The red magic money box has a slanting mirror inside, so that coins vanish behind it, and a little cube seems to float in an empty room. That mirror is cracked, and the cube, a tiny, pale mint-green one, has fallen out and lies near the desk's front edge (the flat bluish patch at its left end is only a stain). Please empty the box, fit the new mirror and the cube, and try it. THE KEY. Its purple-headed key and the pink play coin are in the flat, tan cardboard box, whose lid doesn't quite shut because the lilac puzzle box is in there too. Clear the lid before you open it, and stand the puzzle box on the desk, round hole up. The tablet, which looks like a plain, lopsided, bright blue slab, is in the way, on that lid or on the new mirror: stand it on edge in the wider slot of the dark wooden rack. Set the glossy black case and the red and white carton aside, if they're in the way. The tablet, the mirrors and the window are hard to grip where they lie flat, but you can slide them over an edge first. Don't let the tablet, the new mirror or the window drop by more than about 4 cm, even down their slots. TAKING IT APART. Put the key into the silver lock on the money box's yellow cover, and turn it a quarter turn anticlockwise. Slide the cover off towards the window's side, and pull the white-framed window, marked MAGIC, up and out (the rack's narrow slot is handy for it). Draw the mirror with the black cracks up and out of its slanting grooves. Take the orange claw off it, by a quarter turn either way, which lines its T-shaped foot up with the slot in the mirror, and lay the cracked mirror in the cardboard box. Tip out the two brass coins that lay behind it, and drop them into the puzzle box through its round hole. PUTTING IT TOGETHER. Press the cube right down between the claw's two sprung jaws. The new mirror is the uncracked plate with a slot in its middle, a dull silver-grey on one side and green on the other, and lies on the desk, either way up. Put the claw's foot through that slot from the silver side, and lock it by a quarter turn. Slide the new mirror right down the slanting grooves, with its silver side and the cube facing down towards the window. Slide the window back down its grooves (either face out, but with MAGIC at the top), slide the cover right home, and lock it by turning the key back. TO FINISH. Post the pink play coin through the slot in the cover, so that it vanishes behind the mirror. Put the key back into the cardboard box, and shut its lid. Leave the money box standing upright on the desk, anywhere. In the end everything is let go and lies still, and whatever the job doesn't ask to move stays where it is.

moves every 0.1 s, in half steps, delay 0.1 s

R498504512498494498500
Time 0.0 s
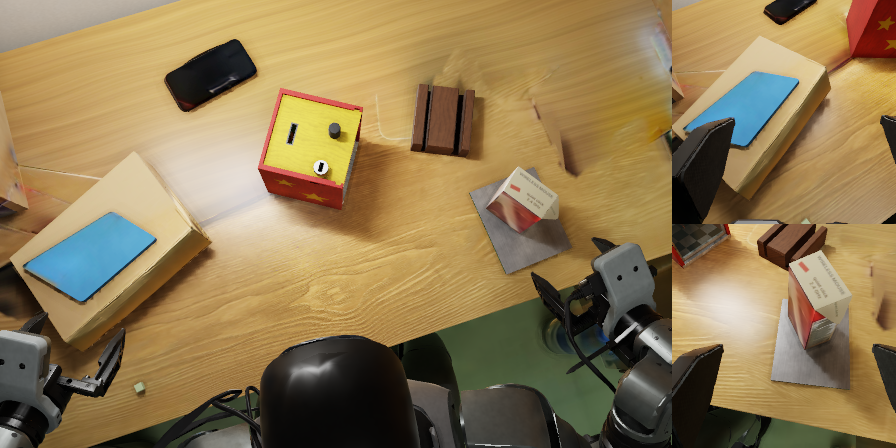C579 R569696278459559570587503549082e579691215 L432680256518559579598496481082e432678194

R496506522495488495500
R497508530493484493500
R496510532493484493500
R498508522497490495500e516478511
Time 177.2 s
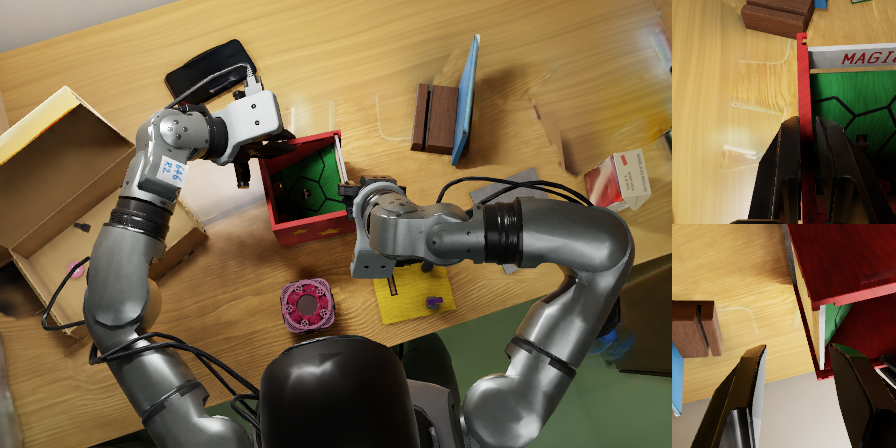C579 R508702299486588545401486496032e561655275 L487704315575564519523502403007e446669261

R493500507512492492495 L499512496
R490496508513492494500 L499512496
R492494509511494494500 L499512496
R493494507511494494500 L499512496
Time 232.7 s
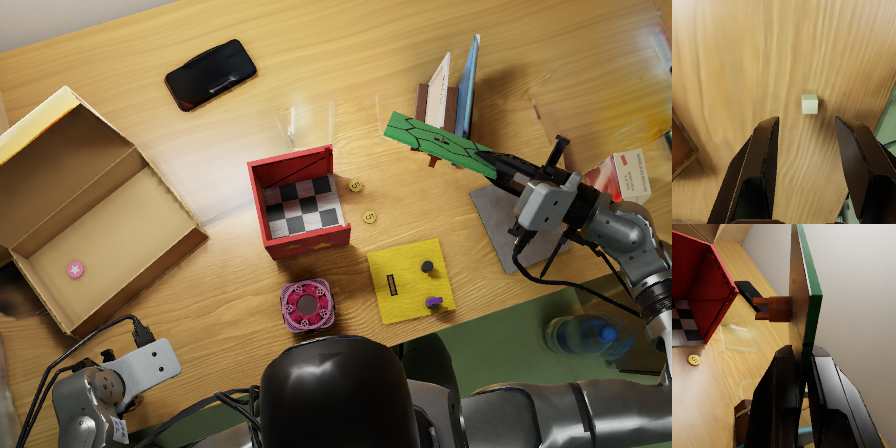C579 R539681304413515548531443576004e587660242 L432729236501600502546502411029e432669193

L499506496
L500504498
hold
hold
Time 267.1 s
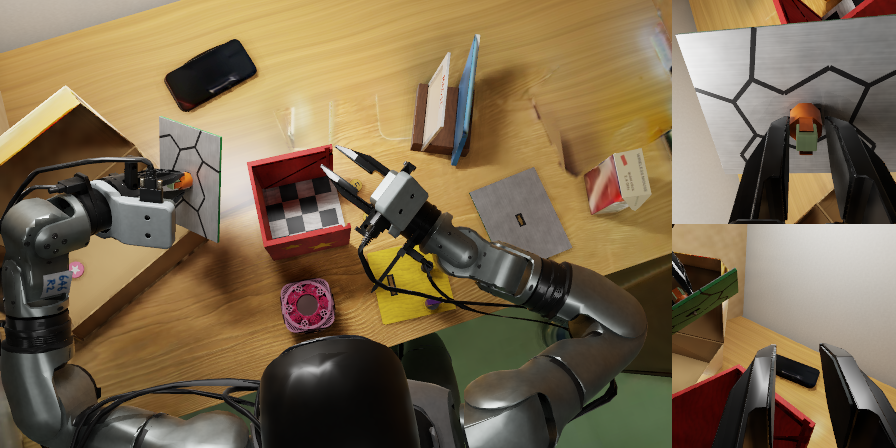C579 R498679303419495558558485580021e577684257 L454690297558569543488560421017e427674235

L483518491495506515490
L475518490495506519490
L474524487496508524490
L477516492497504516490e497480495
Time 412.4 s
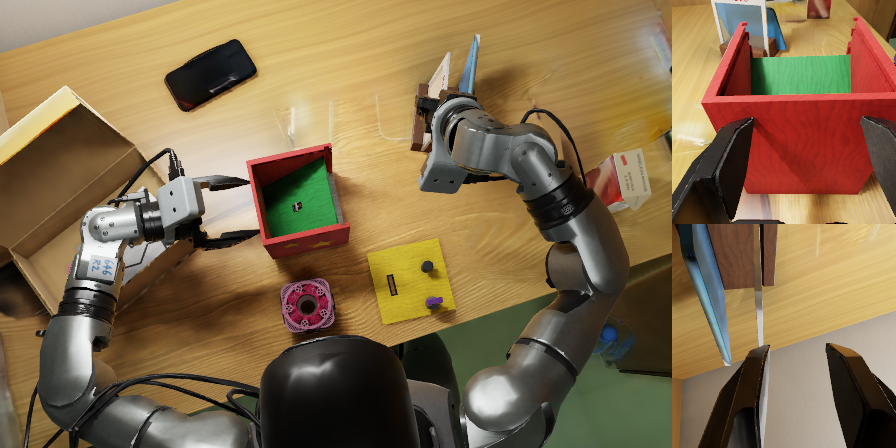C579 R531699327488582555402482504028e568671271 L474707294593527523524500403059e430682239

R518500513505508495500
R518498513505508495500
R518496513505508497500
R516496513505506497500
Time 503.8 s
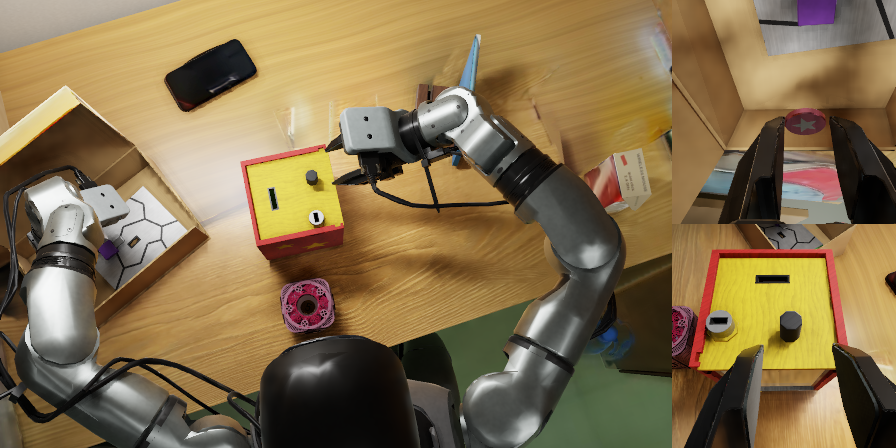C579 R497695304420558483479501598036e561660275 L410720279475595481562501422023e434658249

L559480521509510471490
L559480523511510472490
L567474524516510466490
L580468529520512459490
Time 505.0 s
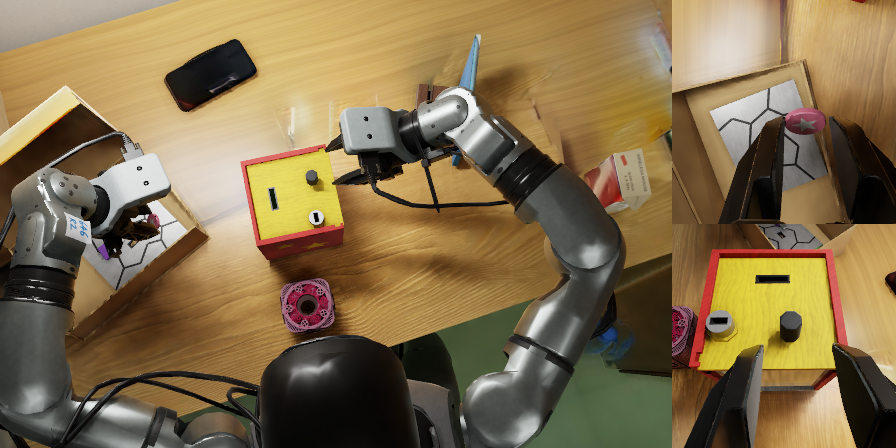C579 R497695304420558483479501598036e561660275 L445705289539592508543489411023e431653241

L582464521524512458490
L582464521524512458490
L582462519524512458490
L582462519524514456490
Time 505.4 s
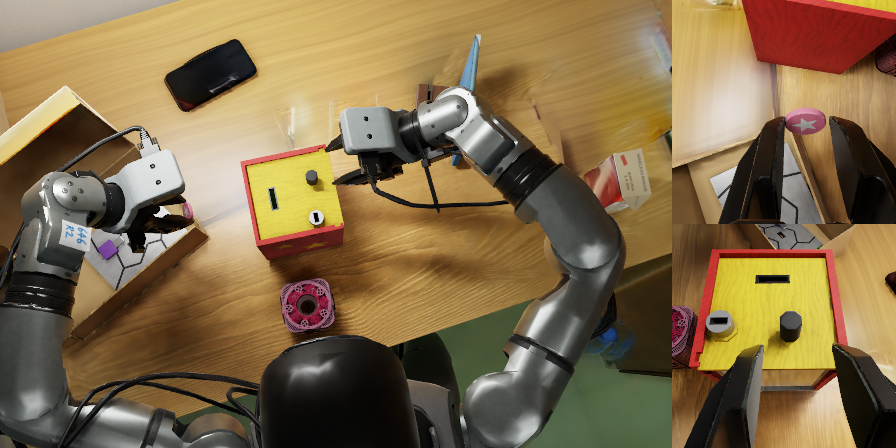C579 R497695304420558483479501598036e561660275 L457701292559579515536491407023e430655240

L582462517524512456490
L582462517524512456490
L581462514522512457490
L559468511518508469490
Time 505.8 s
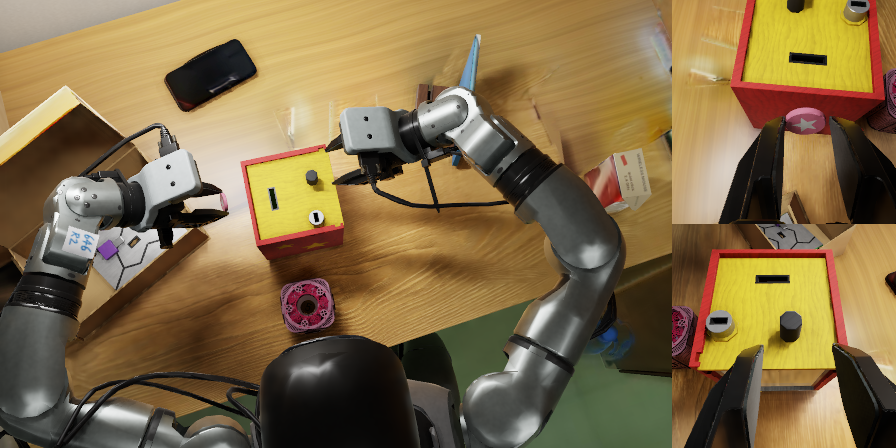C579 R497695304420558483479501598036e561660275 L469697294576561519529494405023e430657240

L553470509515508472490
L549474509515506474490
L545476508513506474490
L541474507512506478490
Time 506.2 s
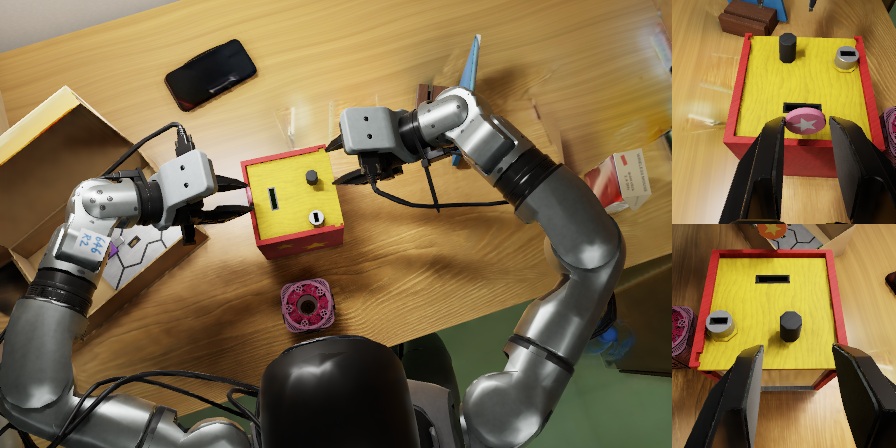C579 R497695304420558483479501598036e561660275 L475696295584550521526496404023e430659242

L533476506511504482490
L522484504508502487490
L516490501506502491490
L512494502503502492490
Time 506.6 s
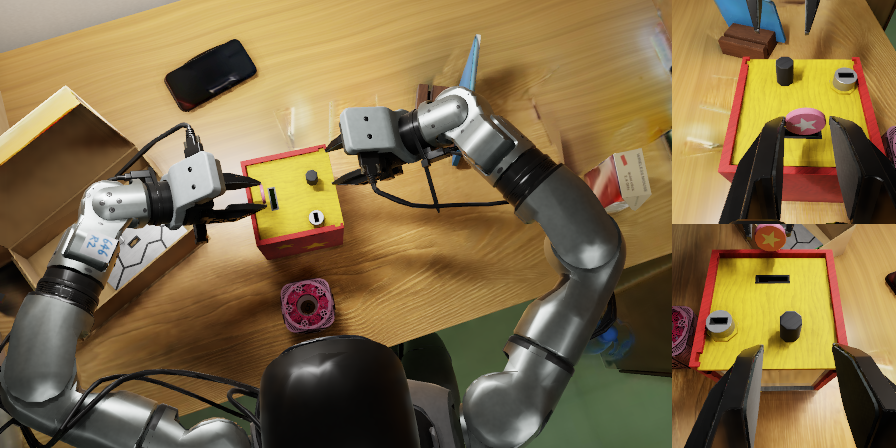C579 R497695304420558483479501598036e561660275 L478695296587546521525498403023e430661242

L512496502503502494490
L510498502503502494490
L508500501503500494490
L508498501
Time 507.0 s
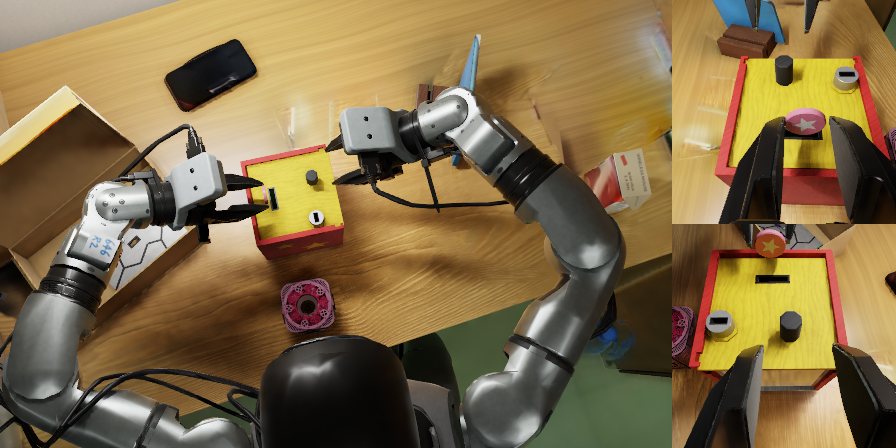C579 R497695304420558483479501598036e561660275 L479697296587544521525498403023e430662243

L508494501
L508492501
L508490501
L508490501
L508490501
L508490501
L508490501
L508490499
L508490499
L508490499
L506490501
L506490501
L506490501
L506490501
L506490501
L506490501
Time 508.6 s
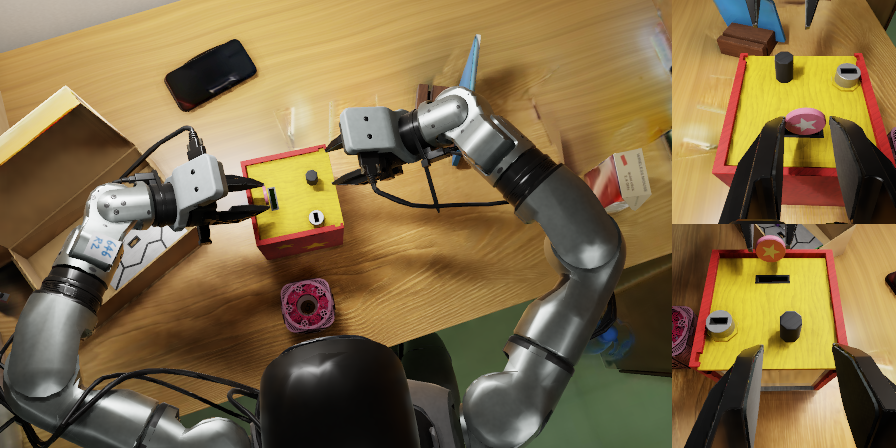C579 R497695304420558483479501598036e561660275 L479697296587544521525498403023e430662243

L506492501
L504494501
L502496500
hold
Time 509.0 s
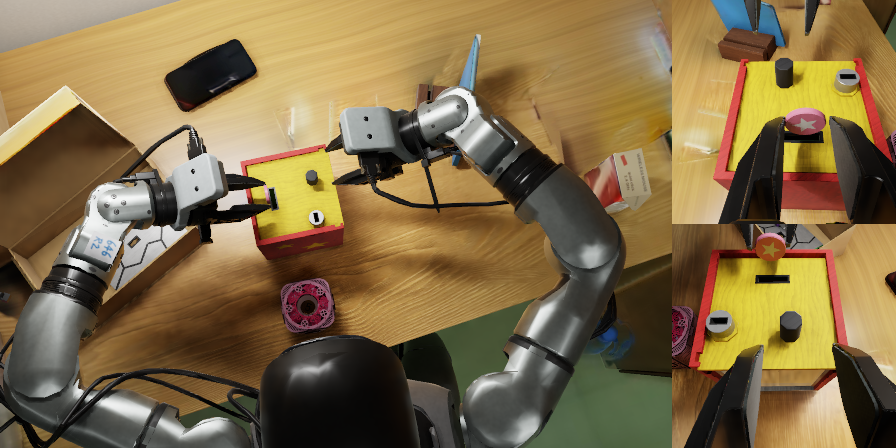C579 R497695304420558483479501598036e561660275 L479696296588543521524498403023e430662243

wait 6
L502502500502502498490
L504504501
L504506501
L502506502
L500508502
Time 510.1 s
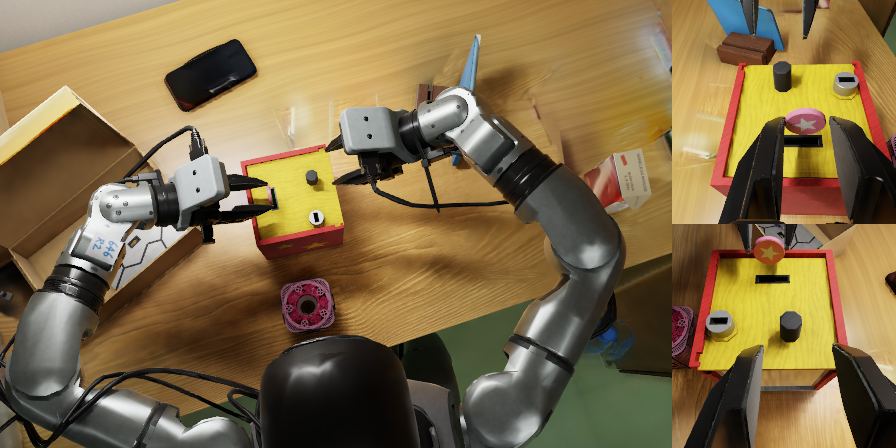C579 R497695304420558483479501598036e561660275 L480697296589541521524499403023e430663243

L500510502
L500510500
L500512500
L500512500
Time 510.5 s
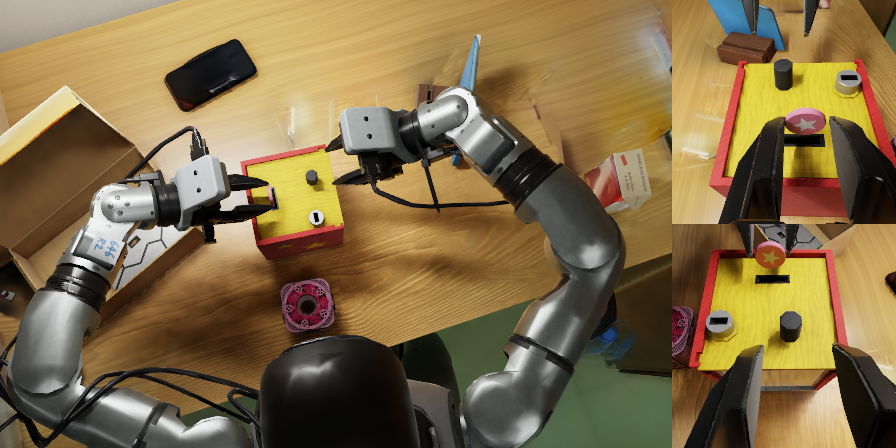C579 R497695304420558483479501598036e561660275 L480698296589541521524499403023e430663243

L498514500
L498510500
L498508500
L498508498
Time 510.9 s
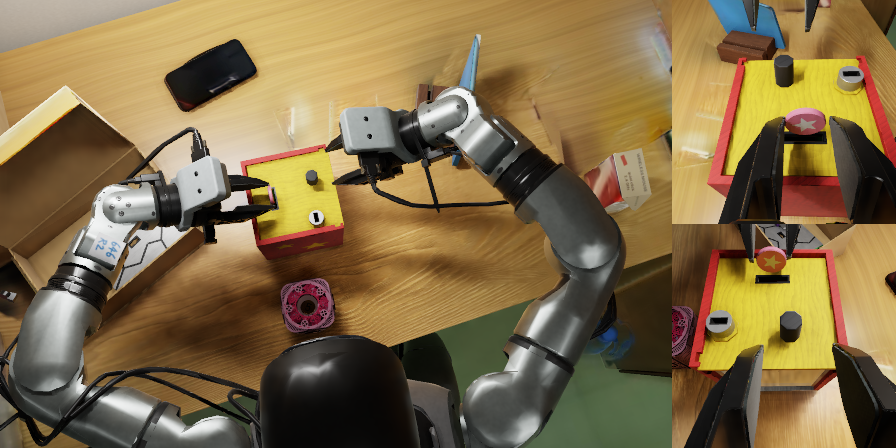C579 R497695304420558483479501598036e561660275 L480699296589541521524499403023e430664244

L498508498
L500506498
L498506498
L498506498
L498506498
L498506498
L498506498
L500506498
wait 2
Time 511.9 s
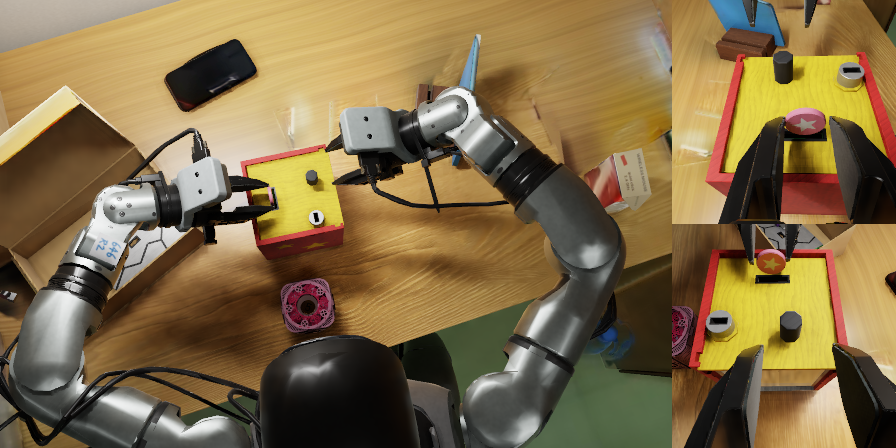C579 R497695304420558483479501598036e561660275 L480699296589541521524499403023e430664244

hold
hold
L500500500
L500498500
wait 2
L500500500
L500502500
hold
L500504500
L500506500
L500508500
L500508500
L500506500
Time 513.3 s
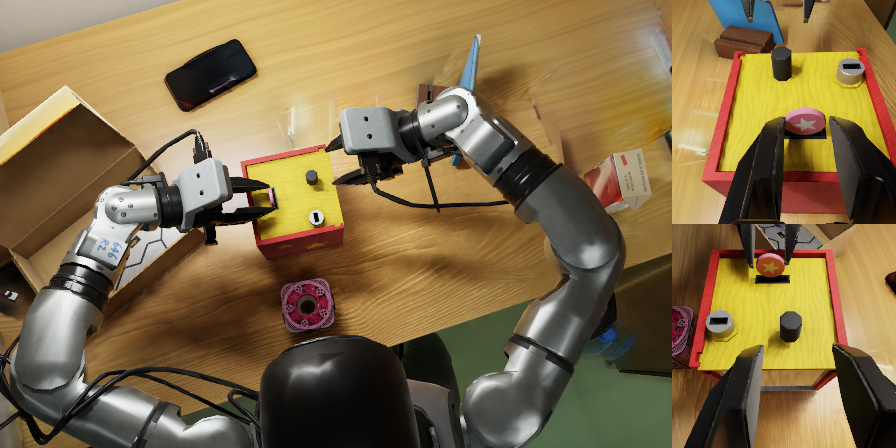C579 R497695304420558483479501598036e561660275 L480700296588542521523499403023e430664244

L500508502
L500512502
L498508500
L498506500
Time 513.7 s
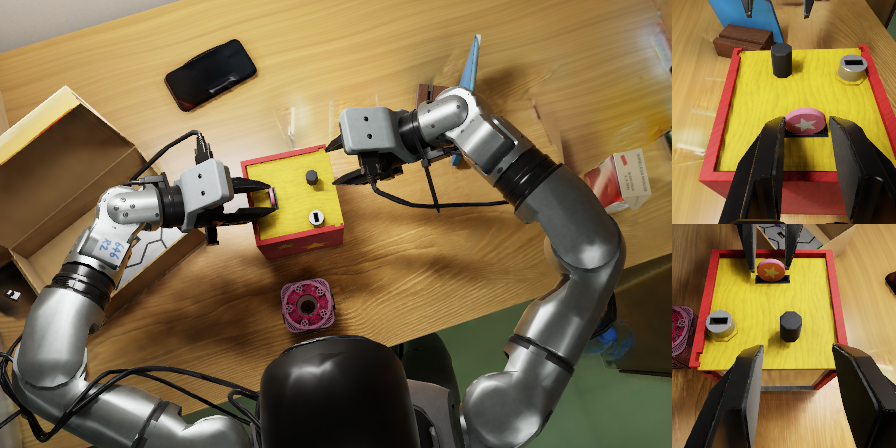C579 R497695304420558483479501598036e561660275 L480701296589542521523499403023e431665244

hold
hold
L498502500500500500516
L498502500500500500516
L498502500500500500512
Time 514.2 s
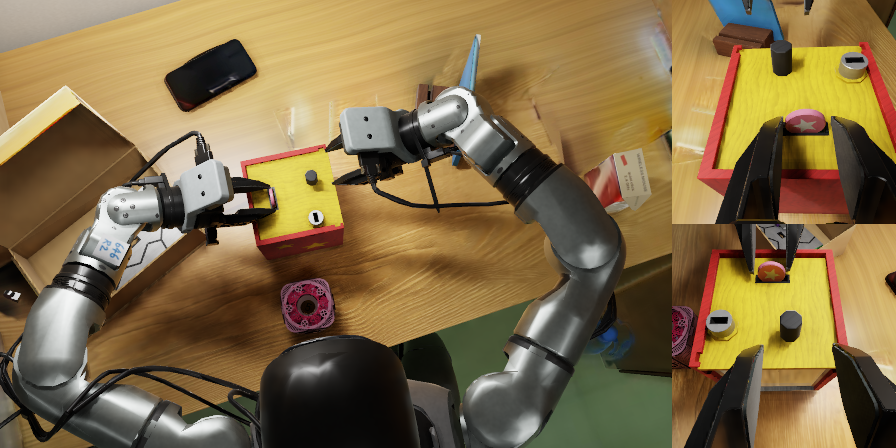C579 R497695304420558483479501598036e561660275 L480702296589542521523499403030e431665244

hold
hold
hold
hold
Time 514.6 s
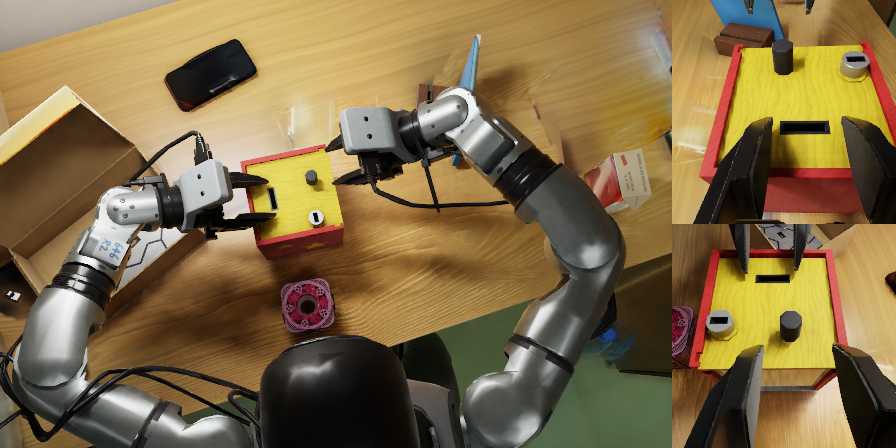C579 R497695304420558483479501598036e562660275 L480702296588542521523499403037e431665244

R508504499499500504500 L496490497
R516506499498502510500 L492478497
R521508498498502512500 L491468496
R519506497498502514500 L490462498
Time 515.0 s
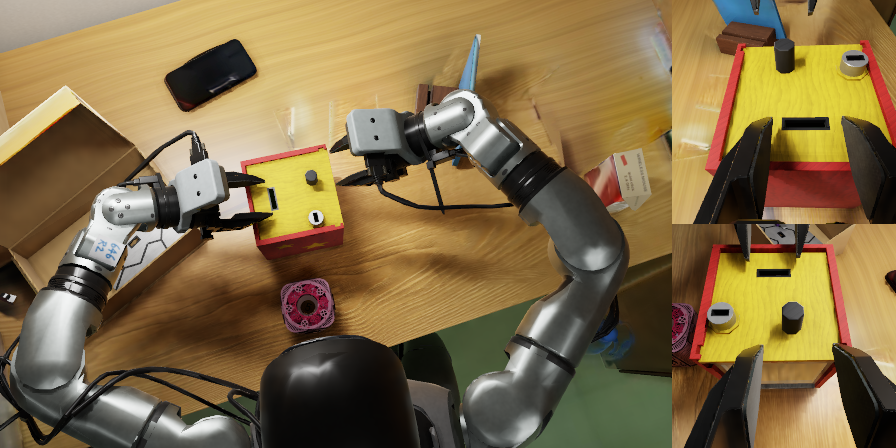C579 R500697304418555484481501598036e563662274 L478700296588543521524500403037e430664243

R517506497498500514500 L492460499
R519506497498500514500 L492460499
R515504497500500512500 L494468499
R519506497500502514500 L489476502502498500500
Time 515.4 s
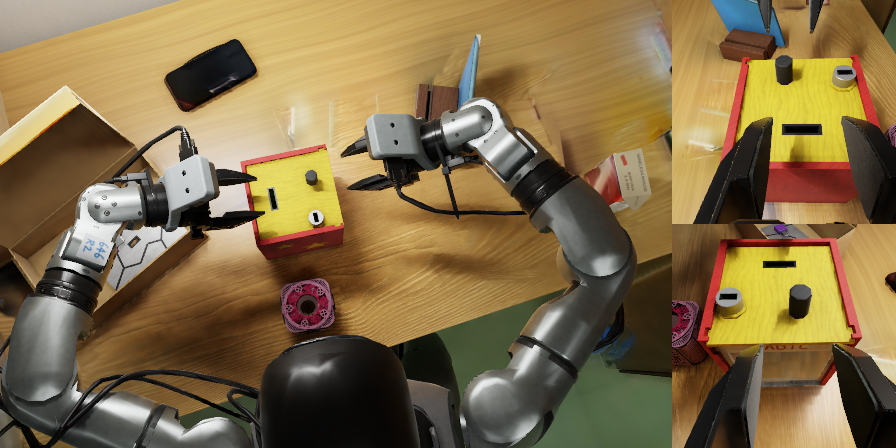C579 R503698304415549483480501598036e566664273 L477695295588543521524499403037e430662242

R523508496497504516500 L483482503503496505500
R527510495497504518500 L479484506505494507500
R527508495497504518500 L477488506505494509500
R525508494499502518500 L481490505505496509500
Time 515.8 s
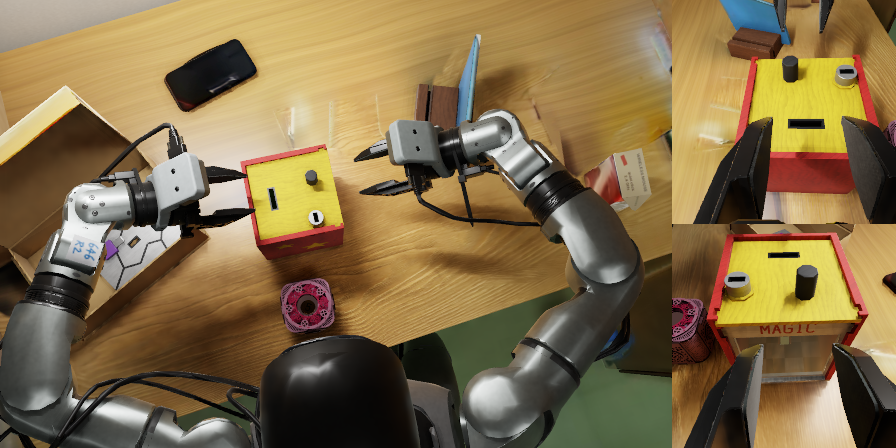C579 R507700302411542484482501598036e569667271 L474693296586545523526501403037e429660240

R525508494499504516500 L479488506505494509508
R525508494499504516500 L479488506505494507508
R526508492497504516500 L479490506505494507500
R523508494498504514500 L481490505503494507500
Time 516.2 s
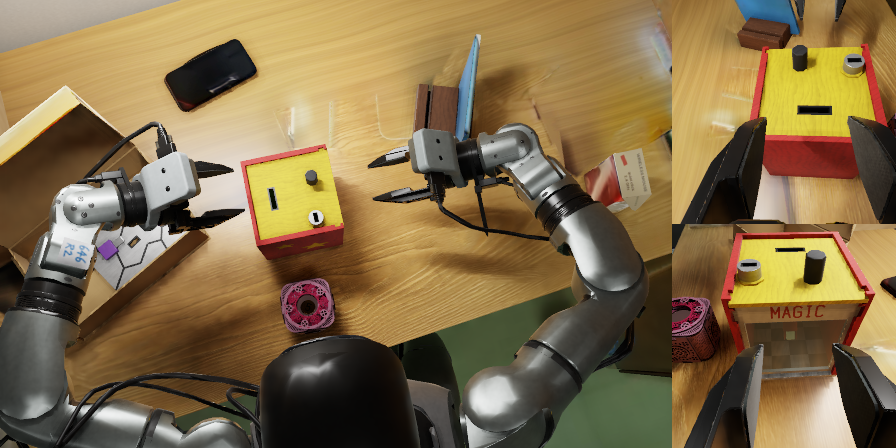C579 R512703301406532485484501599036e572671268 L470692296583549527529504404044e429659239

R521508494500504512500 L483490505503494507500
R521508494500504512500 L485490505503496507500
R517506495499504508500 L489492504503498505500
R515506497499504508500 L493492503
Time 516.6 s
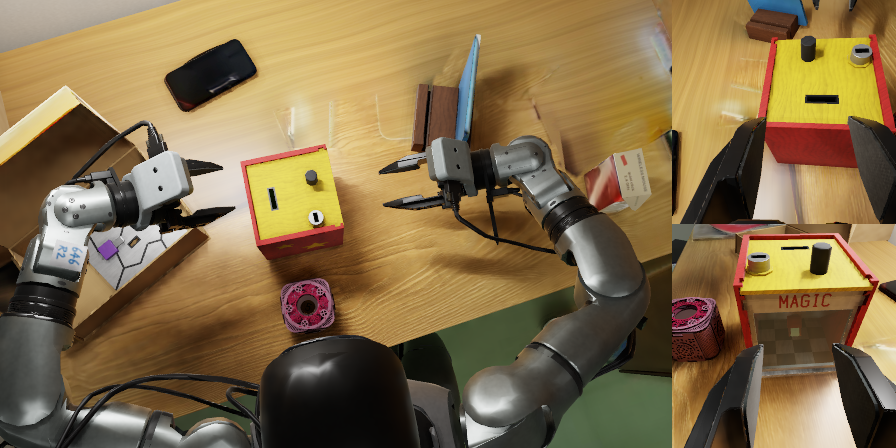C579 R515704300404526486486500599036e573674266 L468691297581551529531506405044e428659238

R513508494499504508500 L496494501
R515508495499504508500 L498494502
R511506494499502508500 L500492502
R511506494497502506500 L500492502
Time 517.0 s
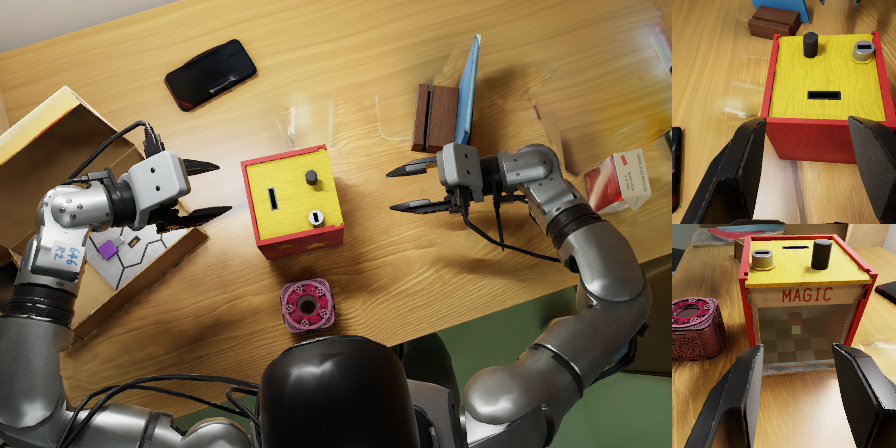C579 R517705299403521488488500599036e574675265 L467691297580552530531507405044e428658237

R511508494497502506500 L500494502
R511508494 L500494502
R511508496499502504500 L500494502
R509506495497502504500 L500494502
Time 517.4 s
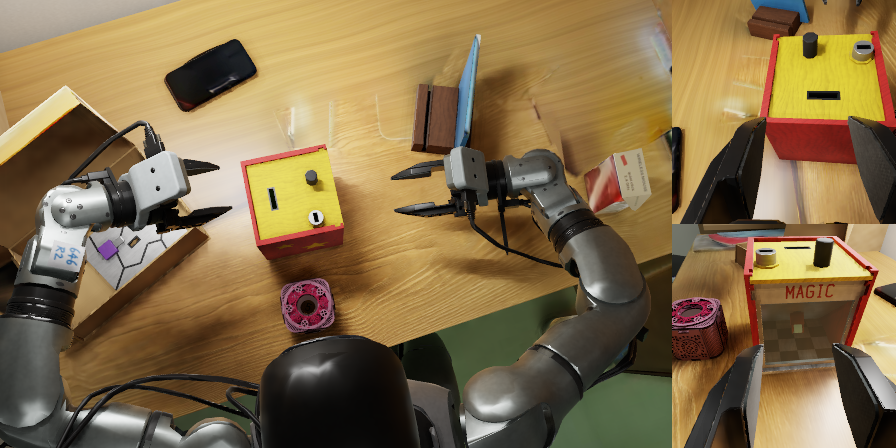C579 R518706298402519488488500599036e574677264 L467691297580552530531507405044e428658237

R509506495497502506500 L500494502
R509508495497502506500 L500494502
R509508495 L500494502
R509508494497504504500 L500494502
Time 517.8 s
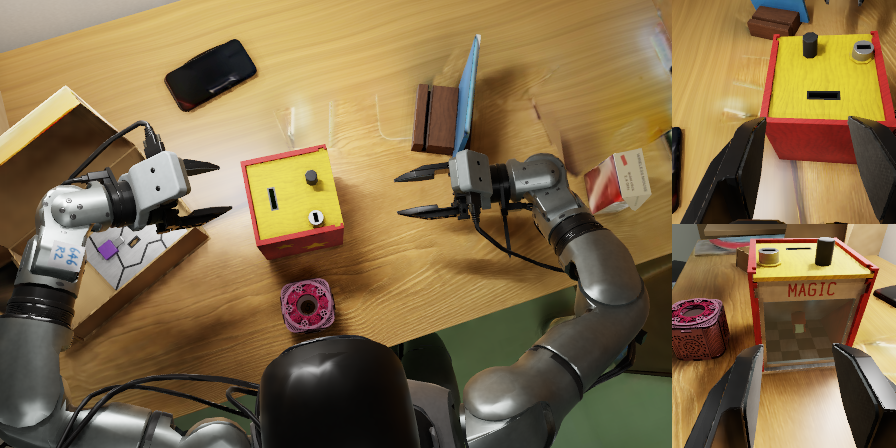C579 R519706298402516489489500599036e575678264 L467691297580552530531507405044e428658237

R509508494 L500494502
R511508496497504504500 L500494502
R511506496 L500494502
R511508494497502504500
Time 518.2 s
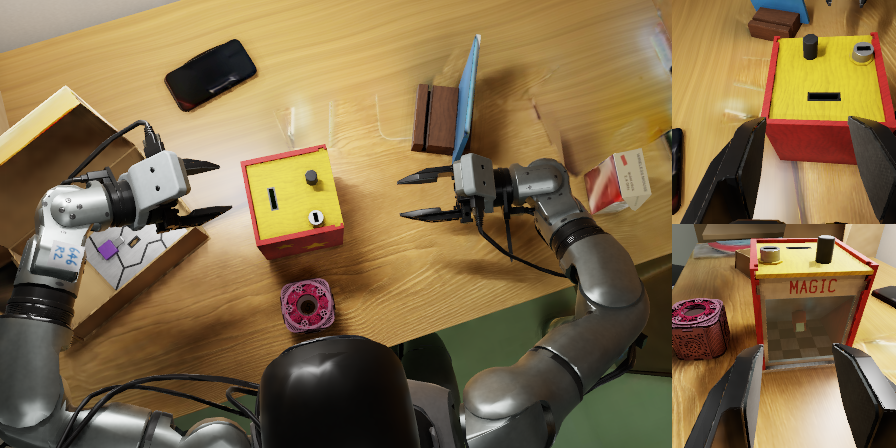C579 R521707297401514491490500600036e575679263 L467691297580552530531507405044e428658237

R507506495
R505506497
R503504496
R503504496
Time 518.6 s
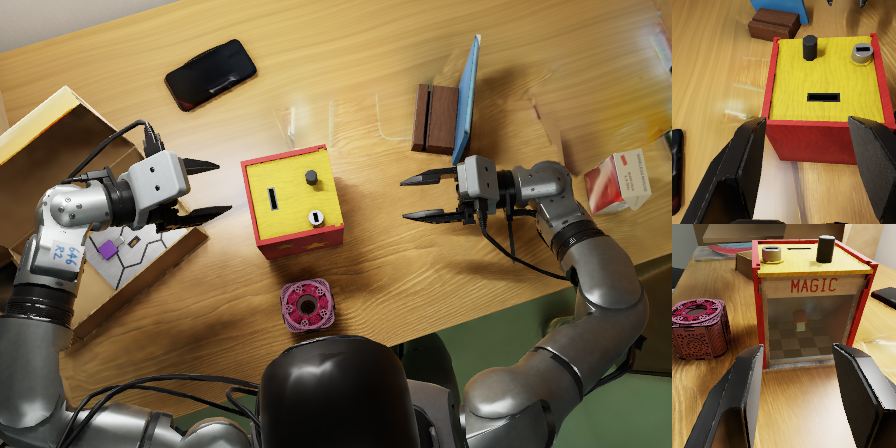C579 R521707297401513491491500600036e575679262 L467690297580552530531507405044e428658237

R503506496
R504506499
R504506499
R503506496
R503506496
R503506496
R505506497
R503506496
R503506496
R505506497
R505506497
R504506499
R503506496
R503506496
R503506496
R505506497
R505506497
R505506497
R504506499
R504506499
R502504498
R501504496
R501504496 L500502500e500500500
R502504498 L500502500500500502500e500502500
R503504496 L500504498501502506500e498504500
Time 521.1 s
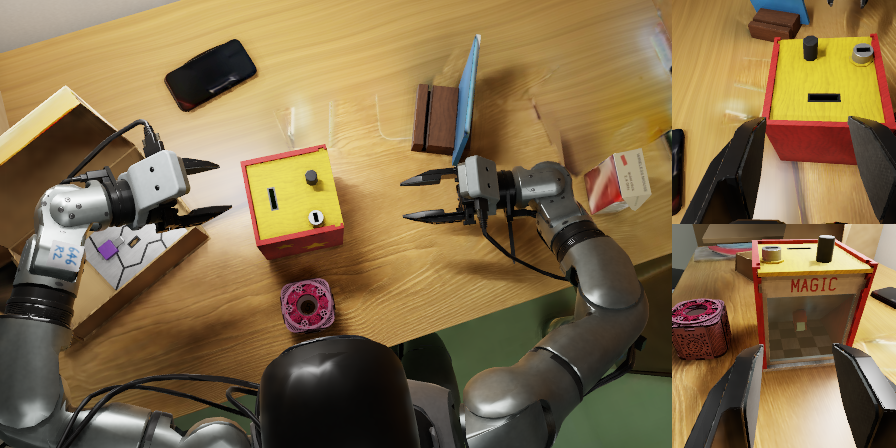C579 R521707297401513491491500600036e575679262 L467690297580552530531507405044e428658237

R503504496 L501508496502504511500e498506500
R502504498 L499512496501506514500e498510500
R503504496 L494512497503508517500e498512500
R502506498 L492512499505508519500e498512500
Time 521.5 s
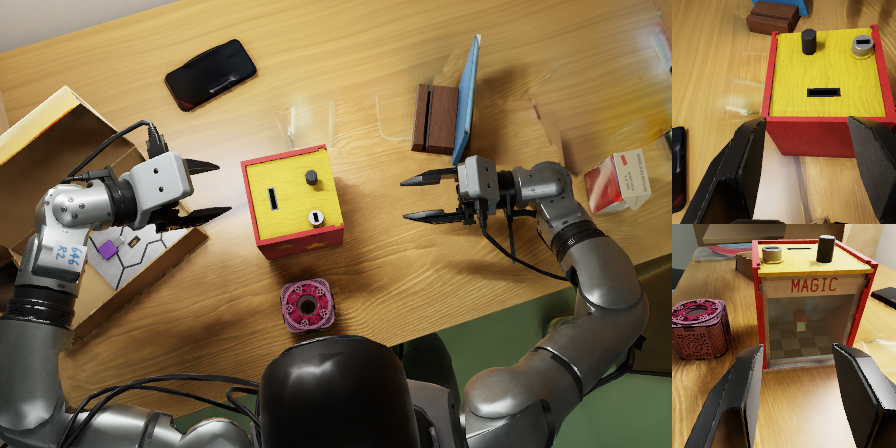C579 R521707297401513491491500600036e575679262 L467691296578556529529510405044e428659237

R502504498 L487510502508506522500e498514500
R502504498 L483508503508502524500e496514497
R503504496 L479506506510500524500e497516495
R502504498 L470500511514498527500e497516495
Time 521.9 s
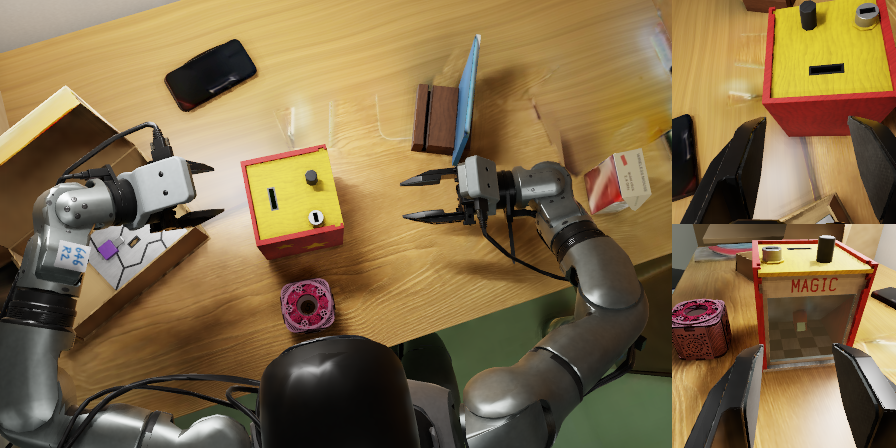C579 R521707297401513491491500600036e575679262 L464693297571564529525516405044e428662237

R502504498 L461498513514494527500e497518495
R502506498 L454492516515490529500e497518493
R502504498 L448488517515486529500e495518491
R502504498 L440482518517482529500e496516489
